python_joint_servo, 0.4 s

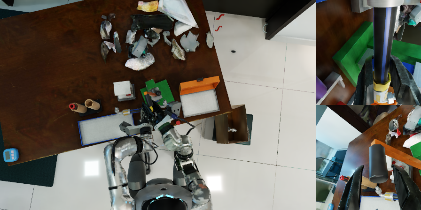R joints -50 5 -2 -21 83 52 -62, 363 35 276, 84 50 -21, 22 -68 -70, 36. L joints -93 26 -115 -3 93 -46 -66, 358 63 85, 88 6 -47, 47 5 88, 17. Camera 261 5 1189, 10 -1 -99, -5 -100 0
right.servo_j([-0.865, 0.095, -0.039, -0.366, 1.441, 0.903, -1.090])
right.gripper.move(0.036)
left.servo_j([-1.623, 0.449, -2.002, -0.058, 1.623, -0.810, -1.146])
left.gripper.move(0.017)

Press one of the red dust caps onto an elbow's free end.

right.servo_j([-0.868, -0.048, 0.031, -0.410, 1.426, 0.936, -1.001])
left.servo_j([-1.624, 0.447, -1.999, -0.059, 1.623, -0.811, -1.147])
left.gripper.move(0.000)
